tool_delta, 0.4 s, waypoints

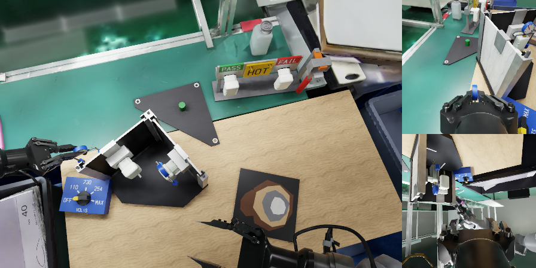R -8 500 -49, -94 26 22, -23 0 -97, 59. L -323 668 157, 64 70 31, 46 -2 -89, 11. Camera 768, 0 96 29, 100 0 0

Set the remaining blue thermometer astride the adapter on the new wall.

R500500500500500500501 L632533400504501498493
